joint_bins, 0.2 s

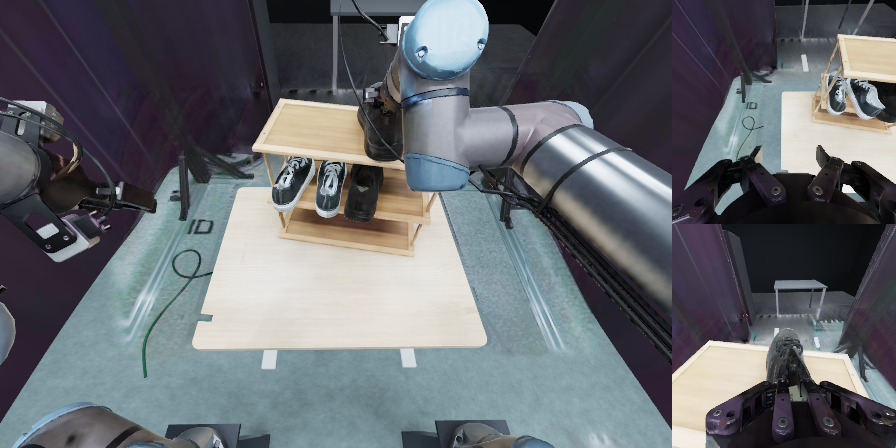R joints 99 -92 97 -145 -99 188, 618 -115 460, 76 -4 -64, -4 -100 0, 16. L joints 71 -127 113 -104 -81 164, 376 361 409, 47 1 -88, -1 -100 -1, 85. Camera 81 10 746, 61 -1 -79, -1 -100 1

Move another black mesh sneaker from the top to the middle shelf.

128 125 126 133 128 128 162 128 128 128 128 128 128 247
